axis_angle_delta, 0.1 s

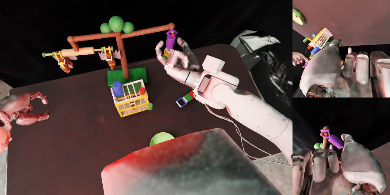R 540 -149 322, 96 -6 27, -5 -100 -2, 48, tips -49 -68 200, -44 -123 200, -23 -78 100, -3 -80 92, 15 -86 82. L 483 334 180, 2 -33 -94, 98 18 -4, 36, tips -45 79 195, -44 123 197, -19 78 98, 0 79 93, 19 85 82. Camera 190 34 806, 35 -10 -93, -27 -96 0

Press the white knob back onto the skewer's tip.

right position: -0.8 0.1 -0.2; rotation: 0.04 -0.26 -0.96 0.1; gripper: 5.0; thumb: 0.0 0.0 0.0; index: 0.0 0.0 0.0
left position: 0.0 0.0 0.0; gripper: 3.9; index: 0.0 -0.1 0.0
